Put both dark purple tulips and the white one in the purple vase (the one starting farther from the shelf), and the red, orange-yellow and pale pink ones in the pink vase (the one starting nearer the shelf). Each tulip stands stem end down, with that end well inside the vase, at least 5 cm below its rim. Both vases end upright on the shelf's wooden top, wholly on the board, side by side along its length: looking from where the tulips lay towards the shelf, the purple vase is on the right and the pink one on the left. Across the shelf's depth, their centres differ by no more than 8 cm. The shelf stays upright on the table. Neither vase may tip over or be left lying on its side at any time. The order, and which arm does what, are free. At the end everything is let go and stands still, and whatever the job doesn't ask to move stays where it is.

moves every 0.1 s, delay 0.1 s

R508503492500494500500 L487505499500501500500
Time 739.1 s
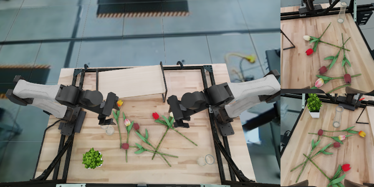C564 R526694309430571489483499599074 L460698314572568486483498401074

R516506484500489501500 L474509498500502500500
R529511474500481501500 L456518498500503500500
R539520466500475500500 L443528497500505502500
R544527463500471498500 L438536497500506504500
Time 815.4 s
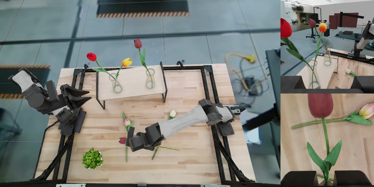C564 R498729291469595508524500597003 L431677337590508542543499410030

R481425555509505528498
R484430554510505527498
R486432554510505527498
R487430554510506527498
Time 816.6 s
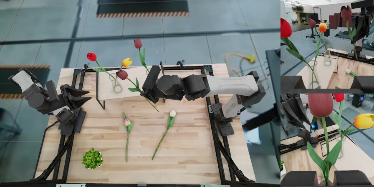C564 R491665336416539538544506590003 L431677337590508542543499410030

R509428548510507524498
R514429550512507523498
R518429550513506523498
R520439552514506520498
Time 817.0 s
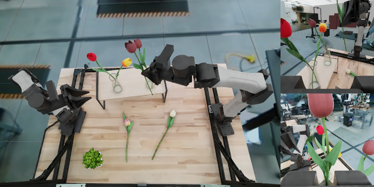C564 R495646353415516550551508586003 L431677337590508542543499410030

R520450551514505517498
R516468543513503512498
R511482536512501508498
R504490519509499504498
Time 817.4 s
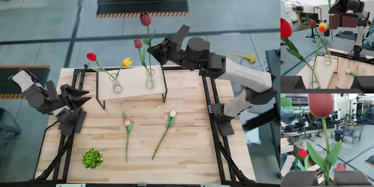C564 R501636370419498558558507581003 L431677337590508542543499410030

R501492506506497502498
R500489497505496502498
R500491497504497502498
R501492498503497501498
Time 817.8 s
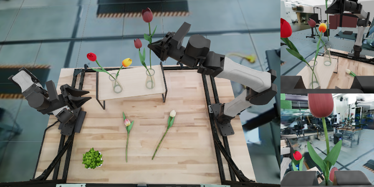C564 R501635372418495558557505582003 L431677337590508542543499410030

R502493498503498501498
R502495498502498501498
R503495500
R503497500
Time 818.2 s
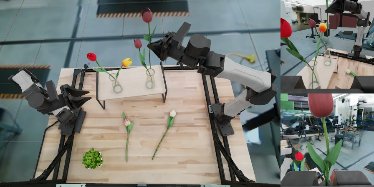C564 R501634371417494555555504583003 L431677337590508542543499410030

R502499501
hold
R499503501
R499503501
